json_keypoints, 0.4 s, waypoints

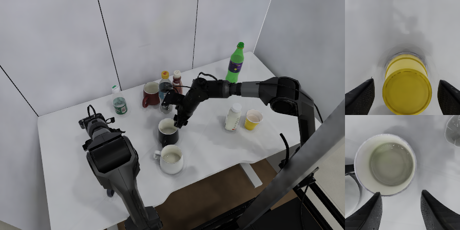R 328 46 126, 20 22 -95, 73 -68 0, 41. L 365 349 78, 25 3 -97, 13 -99 1, 69. Camera -176 293 921, 54 -24 -81, -40 -92 0
{"right": {"points": [303.1, 19.7, 241.0, 305.0, 66.7, 126.4, 350.1, 25.0, 126.5]}, "left": {"points": [334.5, 346.2, 194.5, 370.5, 305.0, 78.8, 359.3, 393.5, 78.2]}}

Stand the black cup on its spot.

{"right": {"points": [322.0, 12.4, 244.0, 327.0, 60.2, 129.8, 370.6, 16.3, 130.1]}, "left": {"points": [334.6, 346.2, 194.5, 370.4, 304.6, 78.7, 359.2, 393.8, 78.1]}}
